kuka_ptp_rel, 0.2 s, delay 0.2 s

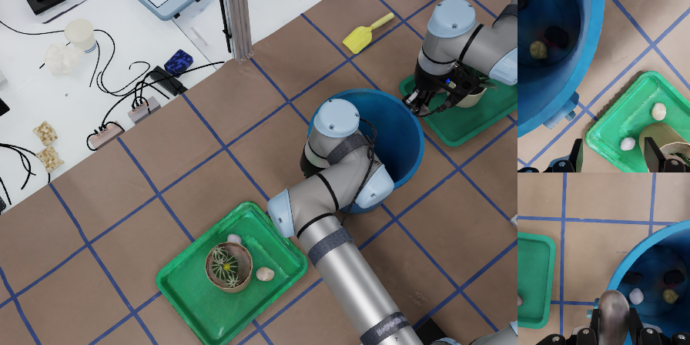R joints 105 -89 87 -87 -90 -168, 447 -119 335, -6 -1 -100, -5 100 0, 30. L joints -99 -88 -98 -82 98 -235, 466 203 292, 4 13 -99, -72 69 6, 58. Camera 158 520 1454, 32 -20 -93, -61 -79 -4

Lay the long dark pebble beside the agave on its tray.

R: PTP_REL {A1 0.02, A2 0.05, A3 -0.02, A4 -0.03, A5 0.00, A6 0.02}
R: GRIP(0.0)
